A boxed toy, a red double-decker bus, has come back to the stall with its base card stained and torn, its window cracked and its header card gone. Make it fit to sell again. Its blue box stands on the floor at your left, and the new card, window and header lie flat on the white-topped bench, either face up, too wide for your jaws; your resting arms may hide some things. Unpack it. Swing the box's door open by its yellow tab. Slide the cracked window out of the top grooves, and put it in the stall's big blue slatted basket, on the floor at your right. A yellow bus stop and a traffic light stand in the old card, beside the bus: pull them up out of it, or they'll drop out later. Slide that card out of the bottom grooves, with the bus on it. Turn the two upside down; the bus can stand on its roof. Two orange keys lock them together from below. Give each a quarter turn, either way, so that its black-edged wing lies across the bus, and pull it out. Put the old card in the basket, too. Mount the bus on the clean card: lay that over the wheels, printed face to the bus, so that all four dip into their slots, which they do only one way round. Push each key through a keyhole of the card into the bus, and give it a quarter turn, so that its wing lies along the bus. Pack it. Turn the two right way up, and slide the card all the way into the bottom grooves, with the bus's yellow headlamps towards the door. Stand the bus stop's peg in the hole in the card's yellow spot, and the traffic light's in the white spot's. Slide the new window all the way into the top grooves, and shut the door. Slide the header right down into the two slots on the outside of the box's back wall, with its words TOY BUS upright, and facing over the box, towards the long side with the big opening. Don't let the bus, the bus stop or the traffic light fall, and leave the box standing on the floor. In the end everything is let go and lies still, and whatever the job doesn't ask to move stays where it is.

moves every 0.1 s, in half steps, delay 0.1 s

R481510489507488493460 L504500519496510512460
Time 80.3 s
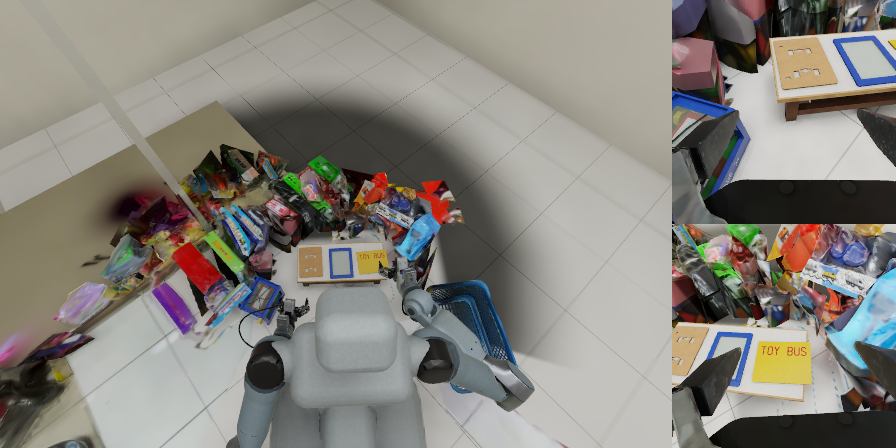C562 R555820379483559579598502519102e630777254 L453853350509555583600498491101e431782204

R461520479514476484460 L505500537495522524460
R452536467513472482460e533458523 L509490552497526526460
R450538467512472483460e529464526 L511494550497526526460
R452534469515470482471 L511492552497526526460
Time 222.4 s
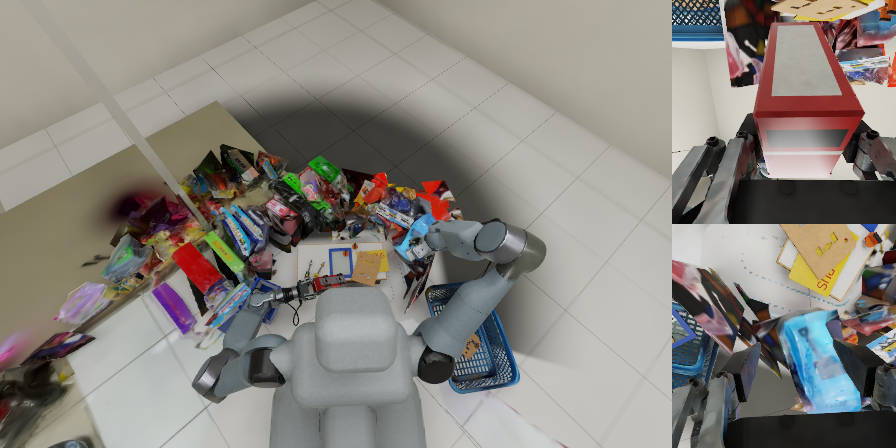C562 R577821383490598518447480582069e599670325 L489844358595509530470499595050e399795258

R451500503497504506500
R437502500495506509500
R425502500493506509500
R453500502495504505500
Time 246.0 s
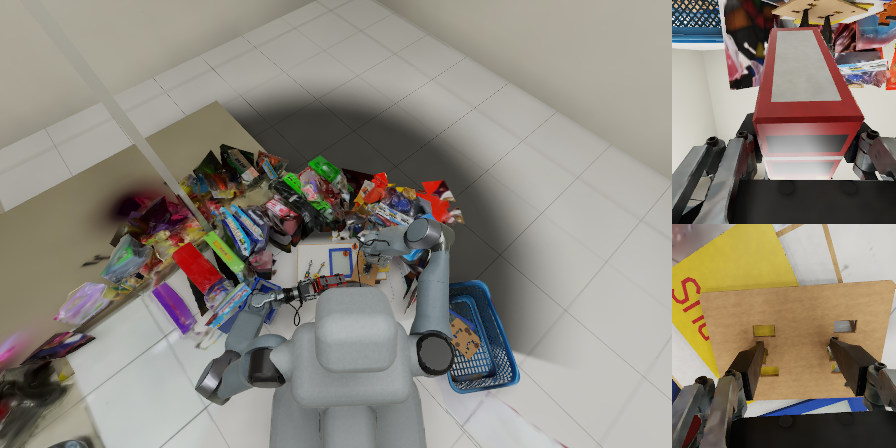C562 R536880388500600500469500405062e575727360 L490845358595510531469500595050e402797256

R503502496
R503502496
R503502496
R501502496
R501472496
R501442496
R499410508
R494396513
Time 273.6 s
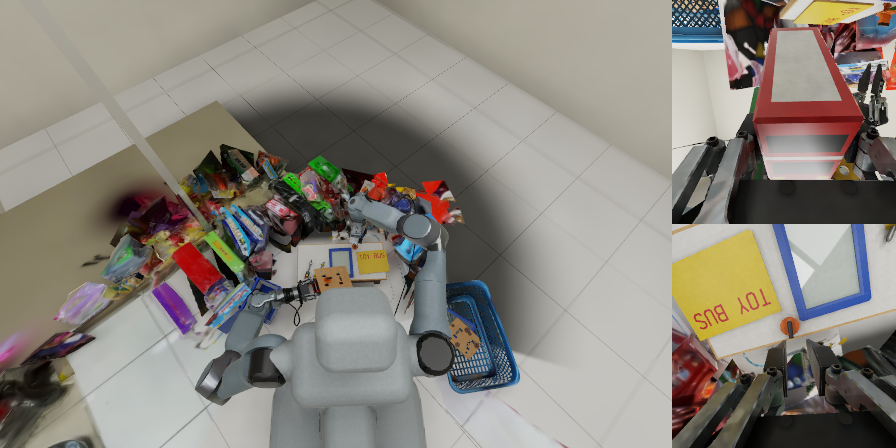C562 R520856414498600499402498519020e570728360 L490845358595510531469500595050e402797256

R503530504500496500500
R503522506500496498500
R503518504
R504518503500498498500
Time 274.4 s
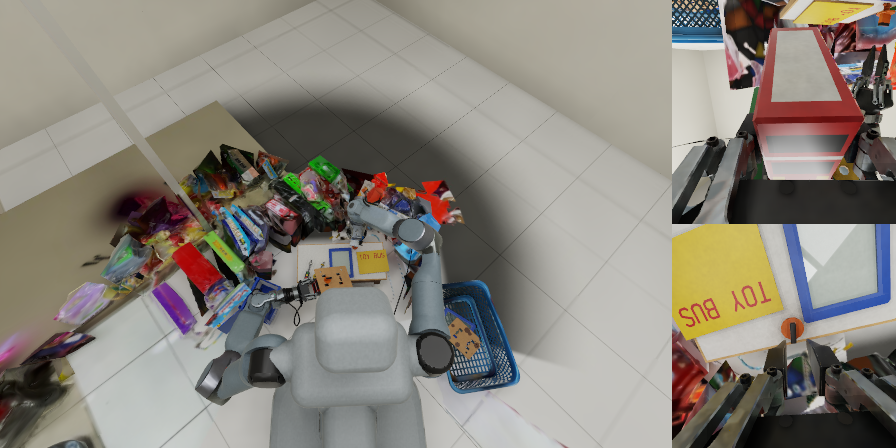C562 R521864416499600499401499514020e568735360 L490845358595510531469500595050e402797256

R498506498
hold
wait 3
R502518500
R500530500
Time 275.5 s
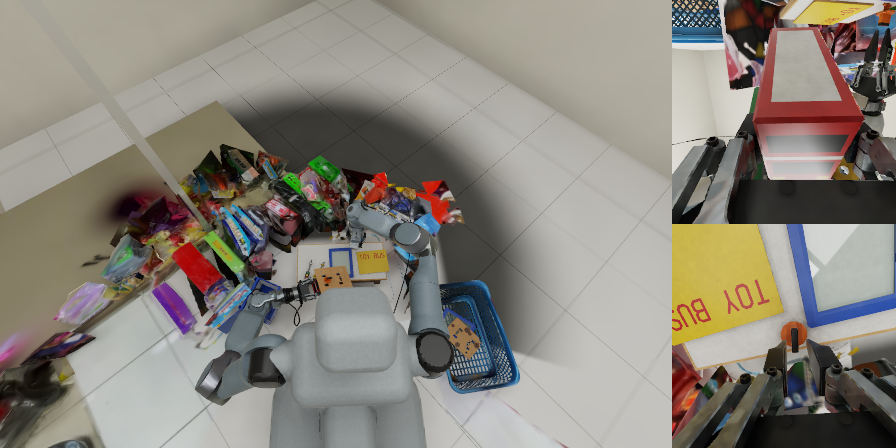C562 R520871416499600499401500514020e566742360 L490845358595510531469500595050e402797256

R502514500
R500514500
R500514500
R500516498
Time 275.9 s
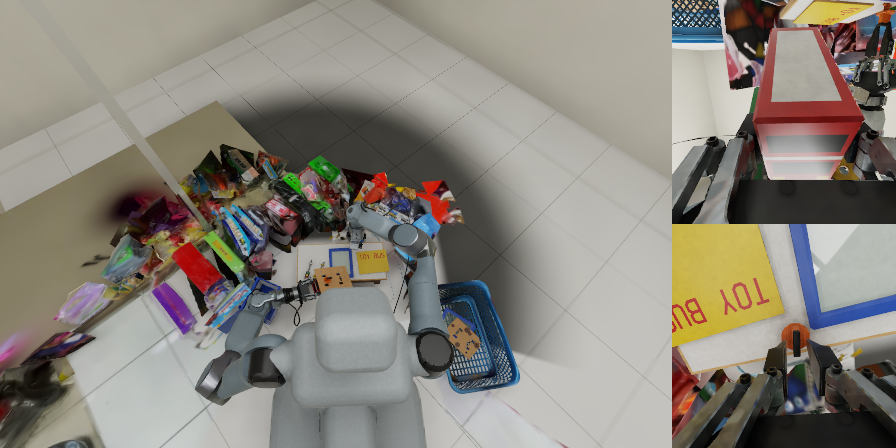C562 R520874416499600499401500514020e565744359 L490845358595510531469500595050e402797256

R502512498
R500506498
hold
R500500500500500500480
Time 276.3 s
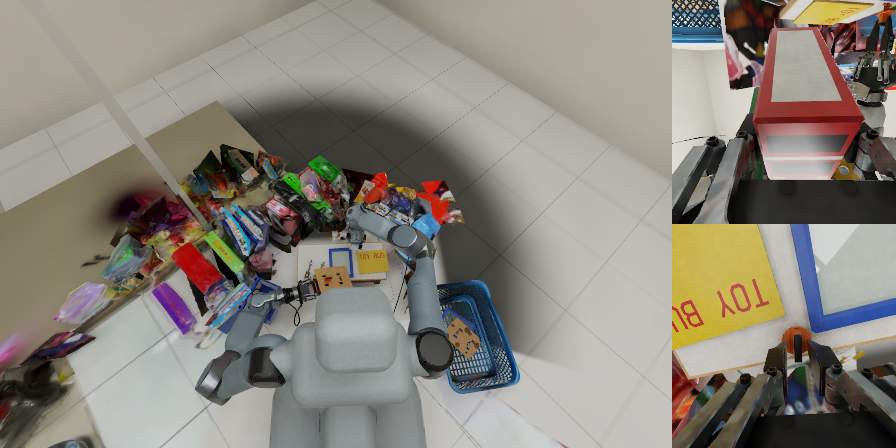C562 R520875416500600499401500514020e564745359 L490845358595510531469500595050e402797256

R500500500500500500480
R500500500500500500489
R500500500500500500495
R500500500500500500495
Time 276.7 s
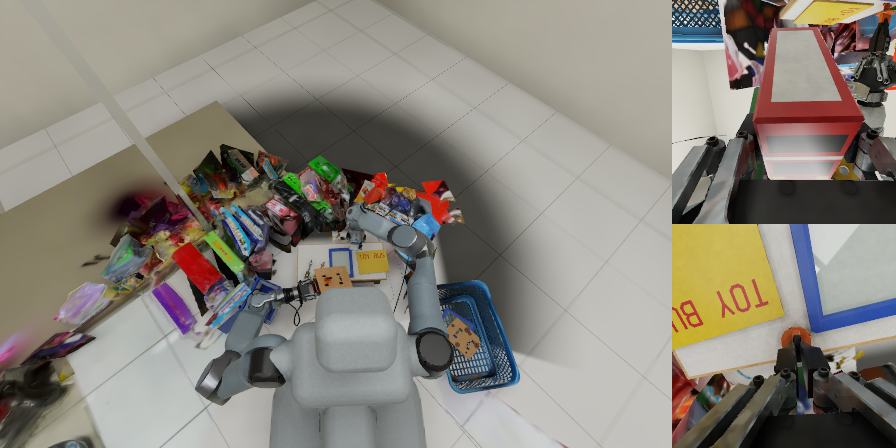C562 R520875416500600499401500514006e566742360 L490845358595510531469500595050e402797256

R500500500500500500495
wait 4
R500456500
R500412500
R491390489501494508495
R482394465498486514495
R481404445494482517495
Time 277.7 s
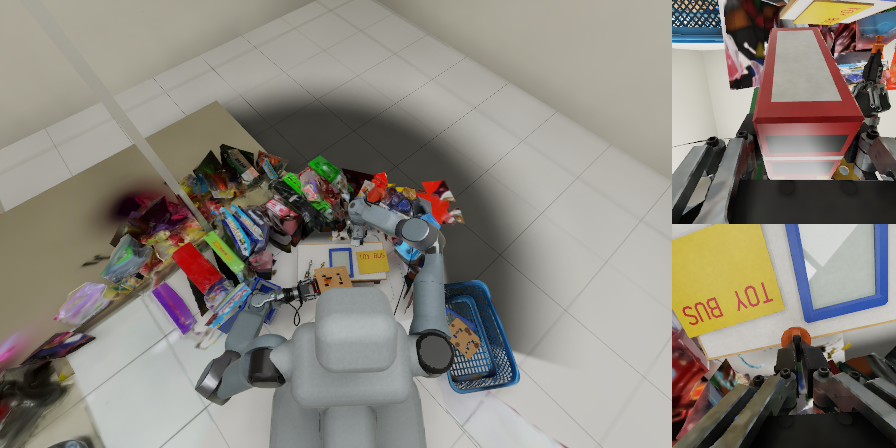C562 R520857413496600498401496510006e574731359 L490845358595510531469500595050e402797256

R478406440495482520495
R479412435497482520495
R476416426495478520495
R475424418497478522495
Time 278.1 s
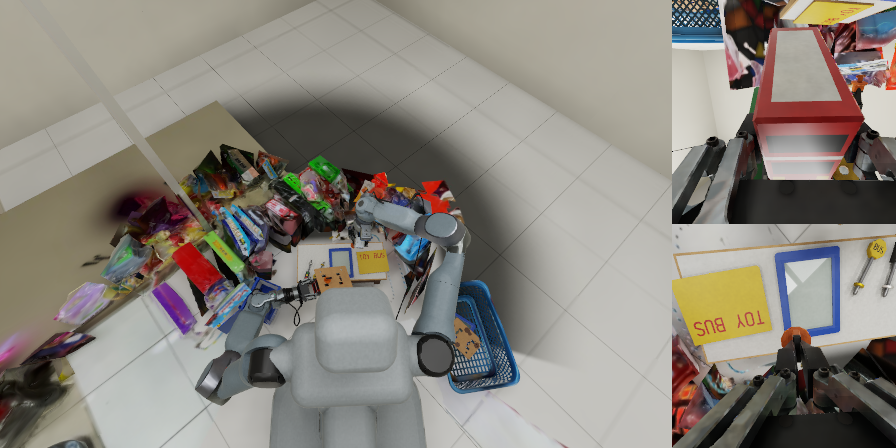C562 R516839400482598493402482497006e588718355 L490845358595510531469500595050e402797256

R477432414499478524495
R481452415497480522495e555464469
R480466421498482518495e538470475
R490476428500484514494
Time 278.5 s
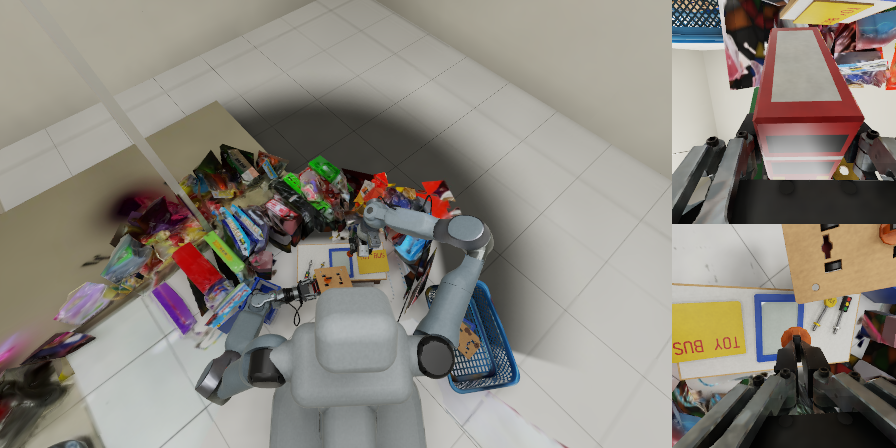C562 R512829384469594489407467484006e600712349 L490845358595510531469500595050e402797256

R488484428500486516494
R484490427500486518494
R485494431500488516494e525492481
R490498452499492510494e507484491
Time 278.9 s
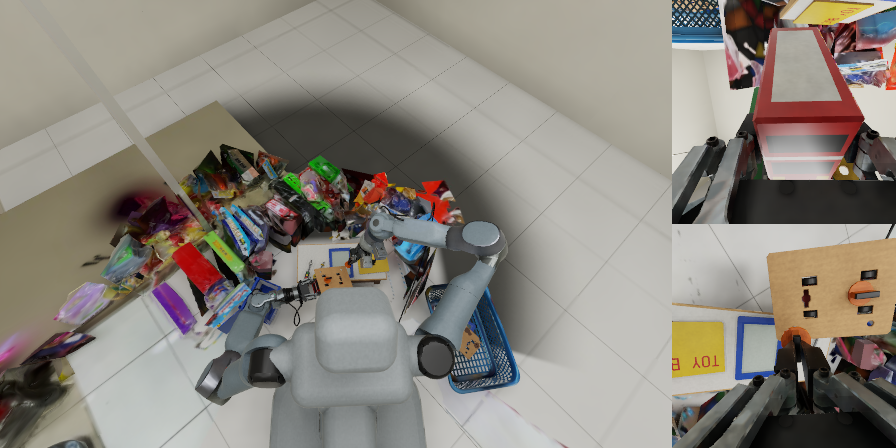C562 R509827370459590486413456476006e607711345 L490845358595510531469500595050e402797256

R492512473
R488522484
R486526482500498502494
R488522486
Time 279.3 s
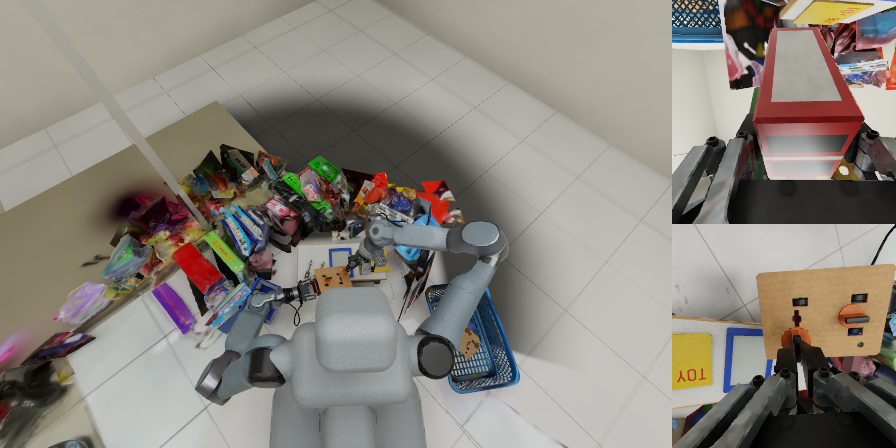C562 R507830366458589485414455474006e606711346 L490845358595510531469500595050e402797256

R489518488e480492511
R491512491500498502494e478486511
R497512494
R497512496
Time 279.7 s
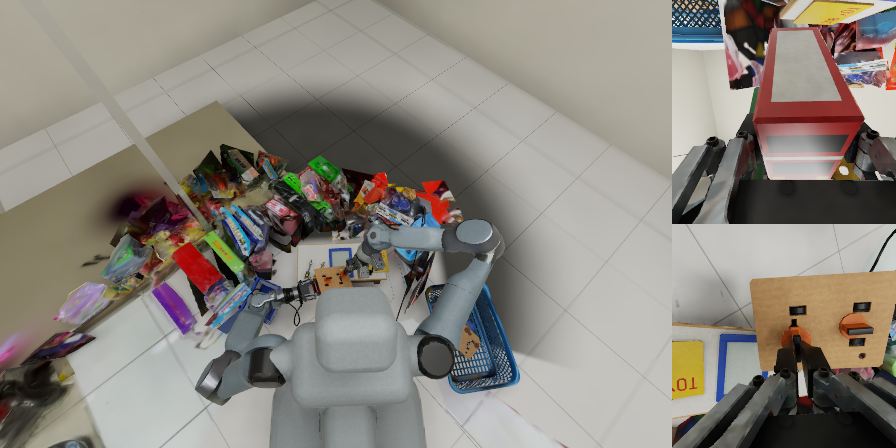C562 R506833364457589484415454474006e604711347 L490845358595510531469500595050e402797256

R493512493
R495510495
R497506496e487492504
Re490490503
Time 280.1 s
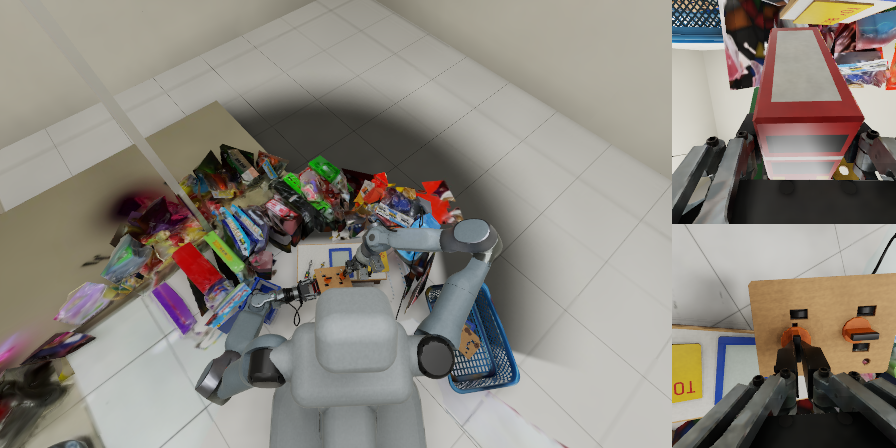C562 R504835363457589484415454474006e602711348 L490845358595510531469500595050e402797256

hold
hold
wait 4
R498500500498502502494
R498502500
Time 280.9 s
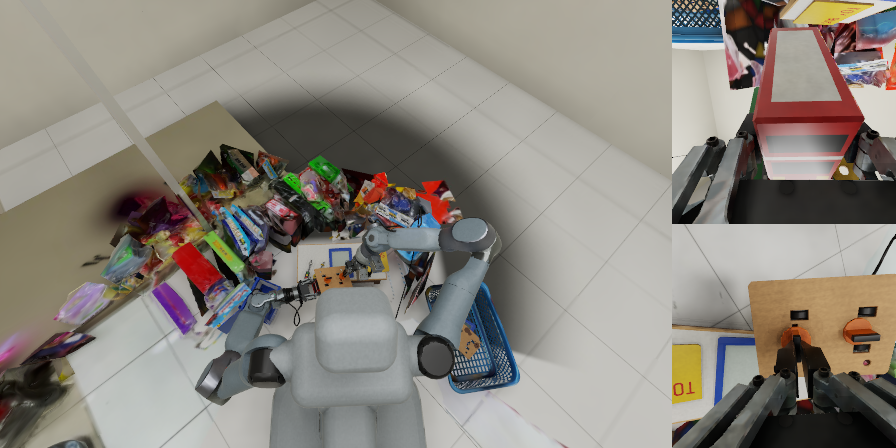C562 R504835363456589484415454474006e601710348 L490845358595510531469500595050e402797256

R498504500
R498506500e487490504
R498506500e483488506
R502506500
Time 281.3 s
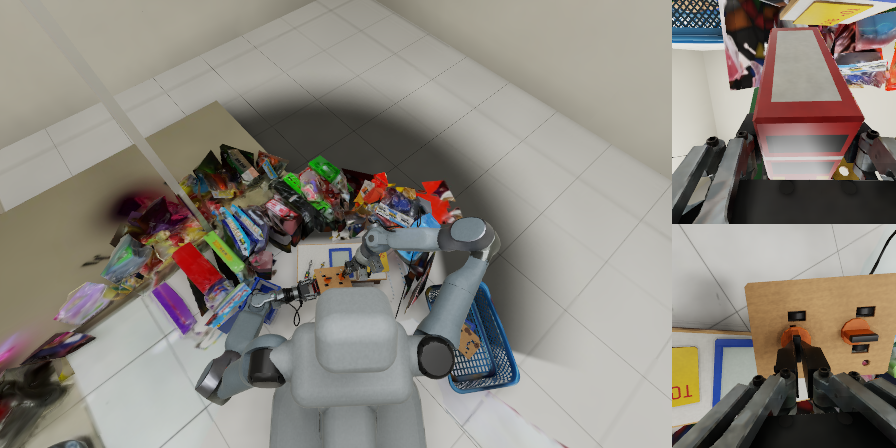C562 R504836363456588484415453475006e600710349 L490846358595510531469500595050e402797256

R500504500
R498504500
R498506500
R498508500
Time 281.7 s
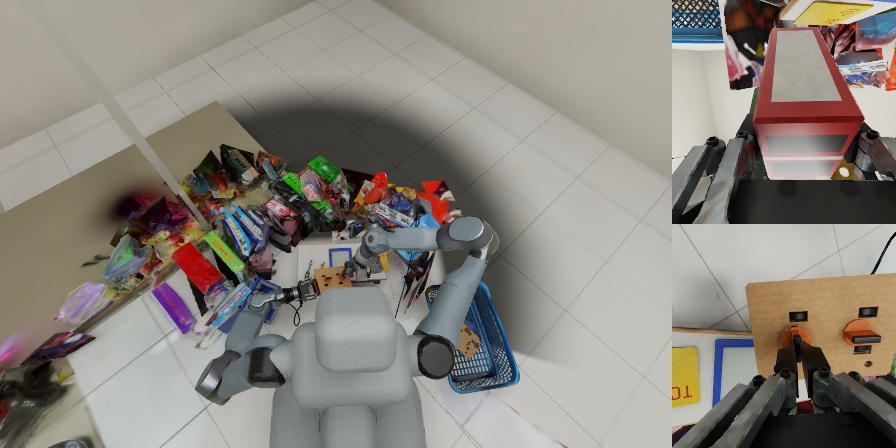C562 R504836363456588484415453475006e599709349 L490845358595510531469500595050e402797256

R498508500e485492506
R498508500e483492506
R498508500
R496508499
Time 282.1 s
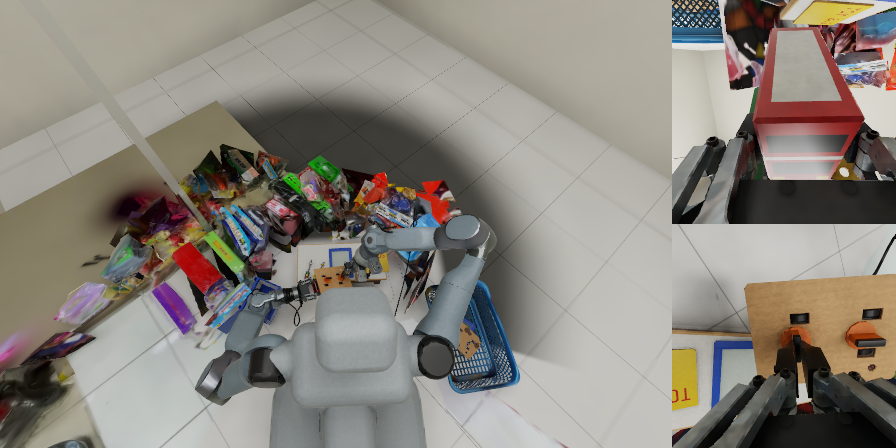C562 R503838363456588484415453475006e597709350 L490845358595510531469500595050e402797256

R496510499
R498506500
hold
hold
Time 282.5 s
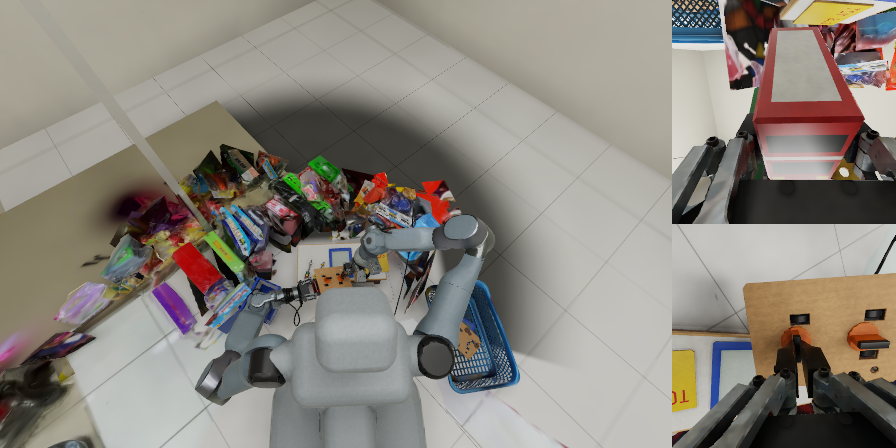C562 R503839362456588484415453475006e596709351 L490845358595510531469500595050e402797256

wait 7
R500498500481540493494
R498498500461580487494
R500498500456588484494
R498498498456588484494
R498498500456588484494
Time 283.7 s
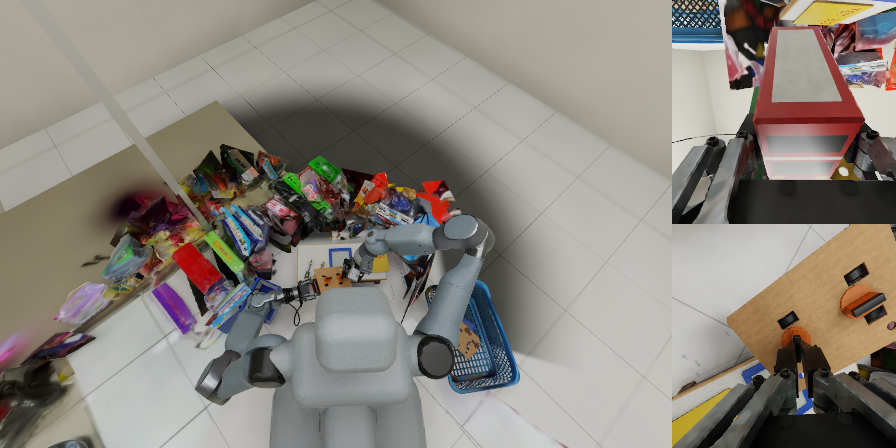C562 R502839363456588484417466545006e597710351 L490845358595510531469500595050e402797256

R498498500455590486494e506506499
R498498500455590486494e508508497
R500498500456588484494
R500498498475550493494
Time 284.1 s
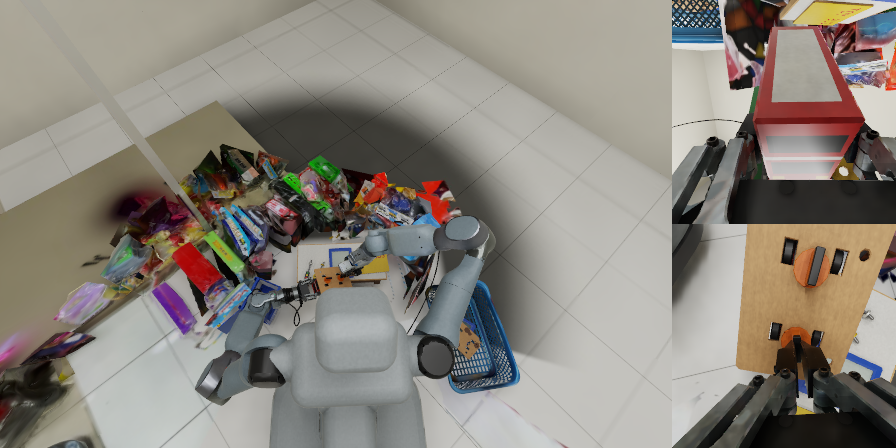C562 R503839363456589485465499594006e598711350 L490845358595510531469500595050e402797256

R498498500494512499494
hold
hold
hold
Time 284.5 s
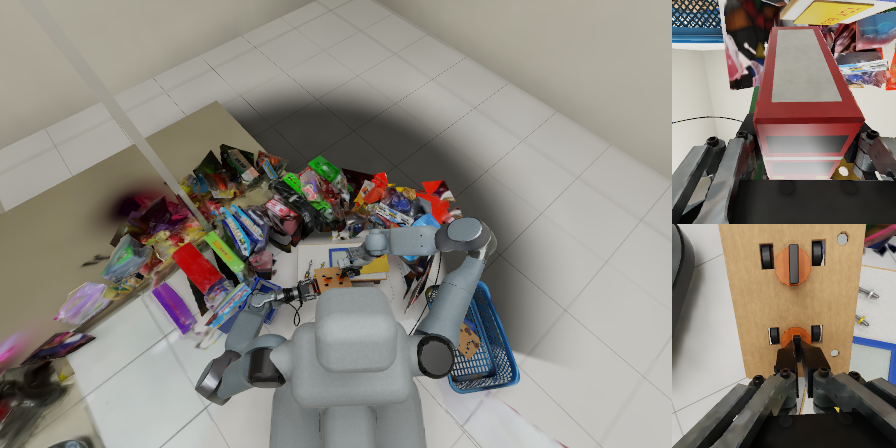C562 R503839363456588485470501595006e599713350 L490845358595510531469500595050e402797256

hold
R498498500500500502515
R498500500500500502515
R500500500500500500512
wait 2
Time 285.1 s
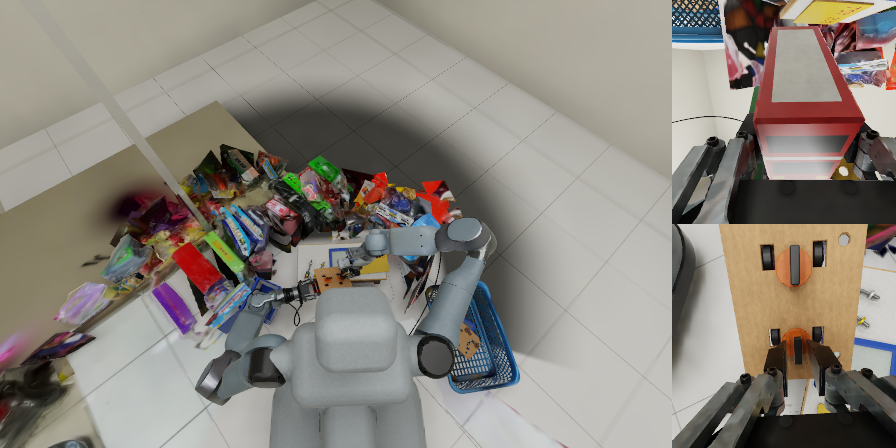C562 R502839363456588485470502595020e600712350 L490845358595510531469500595050e402797256

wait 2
R511474506
R525450509
R531438512
R531440510
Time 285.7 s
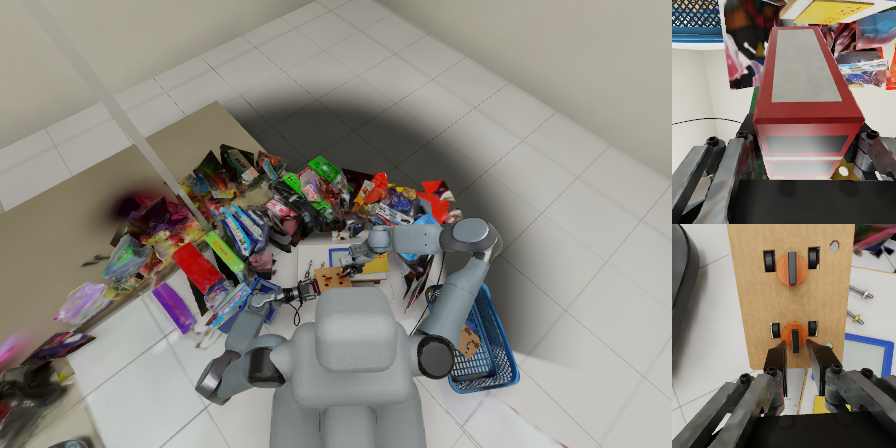C562 R506831365456588485470502595020e603708347 L490845358595510531469500595050e402797256

R518466504
R506490503
R503500496
hold
